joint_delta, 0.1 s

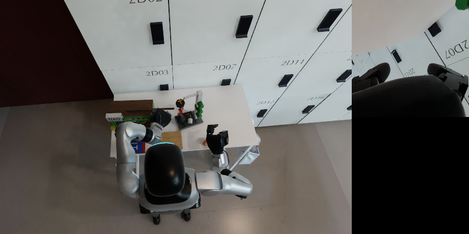R joints 4 -54 49 -7 -83 72 -32, 275 -259 129, 76 -53 -39, 65 57 50, 58, tips -18 50 129, -20 118 126, -50 44 58. L joints -105 21 -126 -12 -38 60 35, 347 39 122, 27 30 -91, 72 -70 -1, 44, tips 12 56 125, 13 109 132, 46 41 54. Camera -126 -34 1085, 46 -1 -89, -7 -100 -2

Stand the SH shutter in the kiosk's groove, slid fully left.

R500500500500500500500504t500500500i500500500 L581451458521536548576506t500501500i500499500
